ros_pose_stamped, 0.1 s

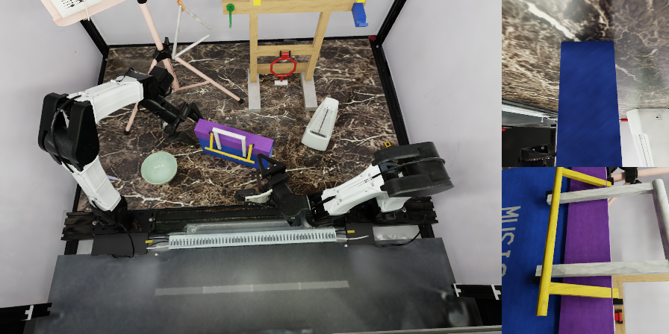R 117 -35 147, 87 49 -11, 16 -7 99, 81. L 264 159 98, -27 -69 -67, 93 -36 -1, 74. Camera -189 -3 878, 38 -1 -92, -4 -100 -1
right_pose: {position: {x: 0.1175, y: -0.0351, z: 0.1467}, orientation: {x: 0.419, y: 0.615, z: 0.598, w: 0.298}}
right_gripper: {position: 0.0810}
left_pose: {position: {x: 0.2643, y: 0.1587, z: 0.0982}, orientation: {x: 0.753, y: 0.518, z: -0.336, w: 0.227}}
left_gripper: {position: 0.0739}

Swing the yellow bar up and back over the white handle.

right_gripper: {position: 0.0823}
left_pose: {position: {x: 0.2628, y: 0.1520, z: 0.0876}, orientation: {x: 0.757, y: 0.514, z: -0.332, w: 0.229}}
left_gripper: {position: 0.0741}
